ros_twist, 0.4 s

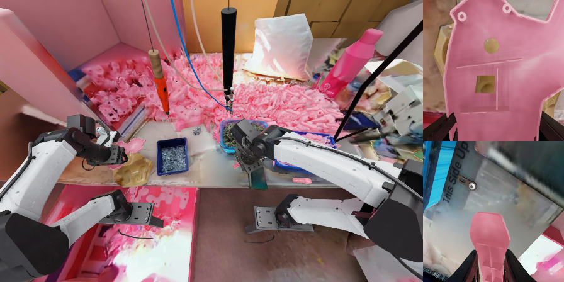R 189 -154 110, 23 11 -97, -85 -45 -25, 24. L 184 360 122, 27 3 -96, 10 -99 0, 63. Camera -85 -48 663, 56 3 -82, 3 -100 -2

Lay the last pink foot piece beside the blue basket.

right_twist: {linear: {x: -0.018, y: -0.100, z: -0.005}, angular: {x: 0.00, y: 0.01, z: -0.27}}
right_gripper: {position: 0.018}
left_twist: {linear: {x: 0.009, y: -0.081, z: 0.005}, angular: {x: 0.00, y: 0.01, z: -0.25}}
left_gripper: {position: 0.058}
